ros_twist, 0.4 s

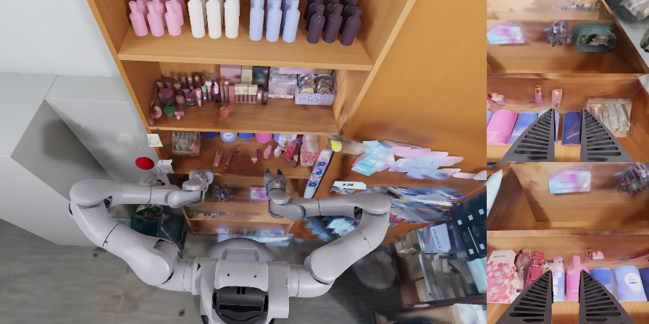R 547 -137 106, 80 -2 -60, 2 100 -1, 44. L 527 194 123, 71 0 -70, 0 100 0, 43. Camera -119 4 1270, 52 1 -85, 4 -100 2

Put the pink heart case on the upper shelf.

right_twist: {linear: {x: 0.051, y: 0.024, z: -0.021}, angular: {x: 0.00, y: 0.03, z: -0.13}}
right_gripper: {position: 0.045}
left_twist: {linear: {x: 0.000, y: 0.000, z: 0.000}, angular: {x: 0.00, y: 0.00, z: 0.00}}
left_gripper: {position: 0.045}
